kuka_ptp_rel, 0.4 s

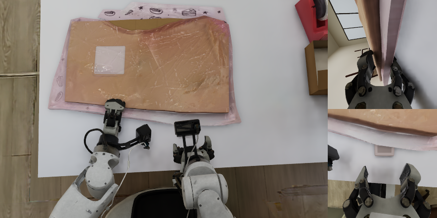R joints -104 -96 64 -125 -111 15 73, 326 -93 45, 55 3 -83, 5 -100 0, 93. L joints 84 -66 -50 -96 153 -6 -28, 461 125 27, 92 -19 -35, -35 7 -94, 41. Camera 231 -6 1131, 19 -1 -98, -7 -100 0

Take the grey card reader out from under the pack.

R: GRIP(92.4)
L: PTP_REL {A1 0.11, A2 0.43, A3 -0.12, A4 -1.04, A5 -0.08, A6 -0.27, A7 -0.07}
L: GRIP(23.4)
